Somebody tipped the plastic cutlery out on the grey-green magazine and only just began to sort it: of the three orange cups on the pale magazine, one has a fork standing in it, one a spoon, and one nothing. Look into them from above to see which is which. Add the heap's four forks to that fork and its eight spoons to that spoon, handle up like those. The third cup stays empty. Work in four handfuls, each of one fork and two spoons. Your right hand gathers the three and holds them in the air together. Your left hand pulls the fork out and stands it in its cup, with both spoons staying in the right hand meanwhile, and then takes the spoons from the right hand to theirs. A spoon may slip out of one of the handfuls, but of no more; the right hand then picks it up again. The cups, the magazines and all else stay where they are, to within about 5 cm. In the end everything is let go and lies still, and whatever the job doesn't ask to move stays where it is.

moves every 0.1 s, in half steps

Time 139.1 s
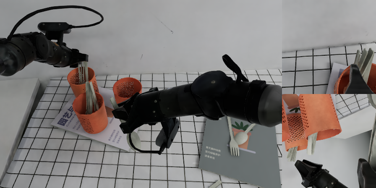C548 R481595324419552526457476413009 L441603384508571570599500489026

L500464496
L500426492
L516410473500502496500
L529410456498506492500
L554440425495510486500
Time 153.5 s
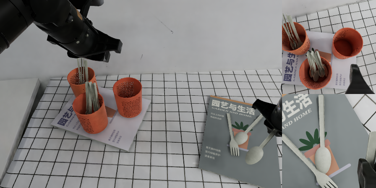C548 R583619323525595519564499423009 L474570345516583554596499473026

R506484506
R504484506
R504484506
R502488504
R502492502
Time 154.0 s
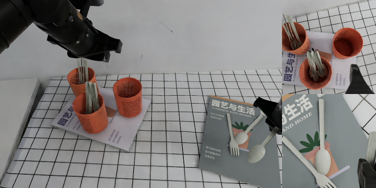C548 R584618324526594520564499423009 L474570345516583554596499473026

R502496502
hold
hold
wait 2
R505528544489500515493
R511554589476498531493
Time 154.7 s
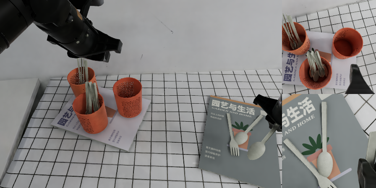C548 R585619328523596518565498424009 L474570345516583554596499473026

R513576619468496542493
R511586625463496548493
R504574578474496535493
R498562532487498519493
R496544502493500510493
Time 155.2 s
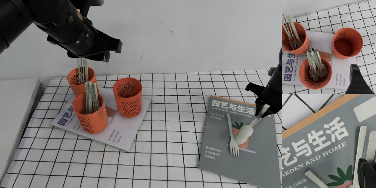C548 R588633346502600500567499425009 L474570345516583554596499473026

R496534500
R496528500
R498524500
R498520498
R498518498
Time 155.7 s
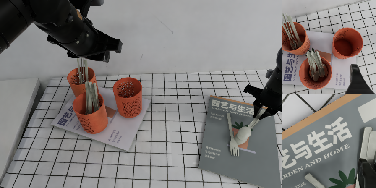C548 R587635346501600500567499426009 L474570345516583554596499473026

R498516496
R498516496
R498512498
R498508500
hold
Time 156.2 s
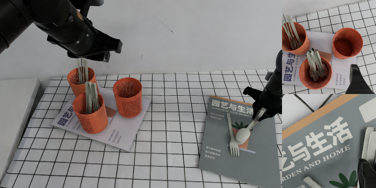C548 R587637346500600499566500425009 L474570345516583554596499473026

hold
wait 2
R502504498500502500493
R502510498
R502514500
R500514500
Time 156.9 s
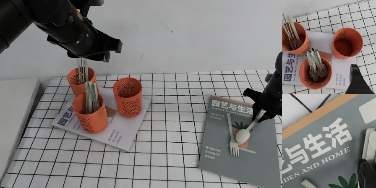C548 R587638346500600499566500425009 L474570345516583554596499473026

R500510500
R500508500
R500504502
hold
R500510500502502500514
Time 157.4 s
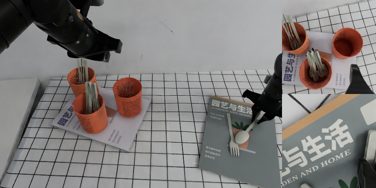C548 R587640345500600499566500425010 L474570345516583554596499473026

R500520500502502500509
R500516500502502500505
R500508502
R500504502
R500504502
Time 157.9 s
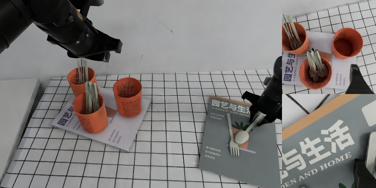C548 R587641345500600500566500425018 L474570345516583554596499473026

R500504502500502500483
R500504502500502500483
R498504500500500500492
R498504500500500500492
R500504500500500500492
R506482506
R513458513
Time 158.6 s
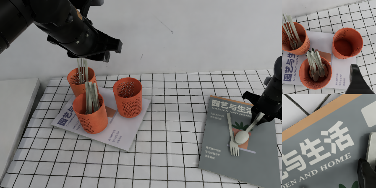C548 R588641346500600501565501424009 L474570345516583554596499473026

R500430496508480494492
R486404473517458491492
R467394442527434484492
R458394423531418478492
R457408409538410474492
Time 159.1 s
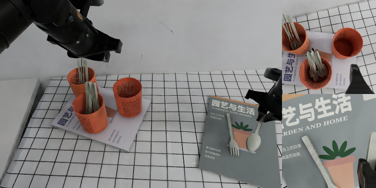C548 R583625337503599515587505451009 L474570345516583554596499473026

R459418404540406470492
R476446437529434478492
R492468473517464487492
R500480498508488494492
R502484500504494496492
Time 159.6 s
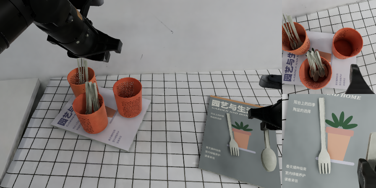C548 R578618327504595530598501482009 L474570345516583554596499473026

R502486500504496496492
R504486500504496496492
R502488500
R502494498
hold
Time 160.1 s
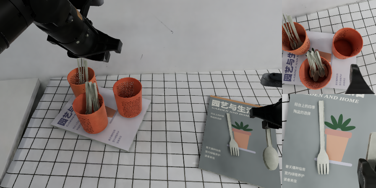C548 R578616327505594532599500484009 L474570345516583554596499473026

hold
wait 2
R473530524480498503492
R445560551462496506492
R424580570449498509492
R416586573445500511492
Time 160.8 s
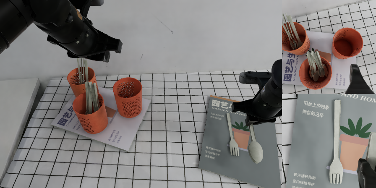C548 R571625336503599514599499487009 L474570345516583554596499473026

R441572545461500508492
R469556516480502505492
R488538501492502504492
R494528504
R496522504
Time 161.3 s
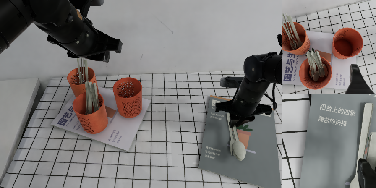C548 R565634339501600501599499488009 L474570345516583554596499473026

R496518502
R496514500
R496512500
R496510500
R496510500
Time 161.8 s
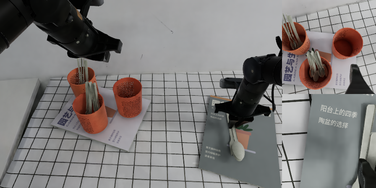C548 R565636339501600501599499488009 L474570345516583554596499473026

R498508500
R500504500
hold
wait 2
R502506500
R504510500500502500492
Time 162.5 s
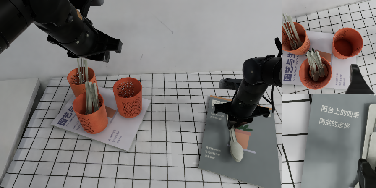C548 R565637339500600500599500487009 L474570345516583554596499473026

R502514500
R502514500
R500512502
R500510502
R500506500
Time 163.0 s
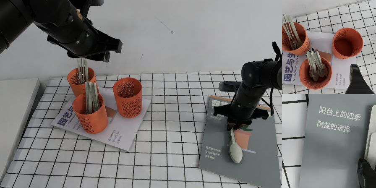C548 R565639339500600500599500487009 L474570345516583554596499473026

hold
R500510500500502500514
R500518500500502500508
R500514500
R500508500
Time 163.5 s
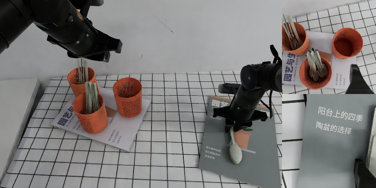C548 R565641339500600500599500487017 L474570345516583554596499473026

hold
hold
R500504500500500500484
R500504500500500500484
R500504500500500500492
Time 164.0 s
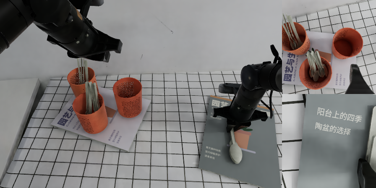C548 R565641339500600501599500486009 L474570345516583554596499473026

R500502500500500500492
R500502500500500500492
R490460499
R482418499
R438416500507480514492
R396424500514462531492
R362440498520446541492
R346446495525442546492
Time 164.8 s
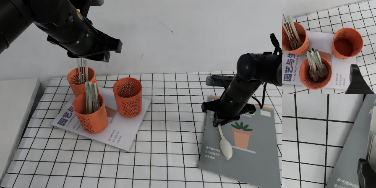C548 R549631339484599504599516505009 L474570345516583554596499473026

R340440493531442546492
R340436487536444544492
R345426481538446544492
R347420477542448542492
R351410473546450543492 L511522455495510480500
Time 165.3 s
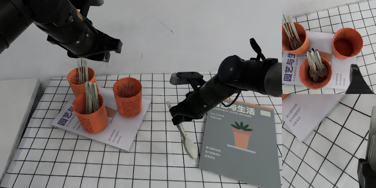C548 R517621335451586513580538546009 L474571344516583554596498473026

R353404470550452543492 L521544409490520461500
R360396462554456541492 L525558381493518444500
R366390458556460541492 L525558377498510436500
R375384449560464539492 L508560388502492436500
R379380445564468538492 L494564399506480438500
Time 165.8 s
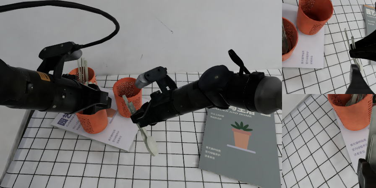C548 R489605327425563522552534579009 L475584319549572549587462469026

R420410461547480527492 L491540441504484458500
R461440480527490516492 L497514478505490478500
R490464493512496509492 L502496500504496492500
R498472498506498504492 L502494504
R496472494506496504492
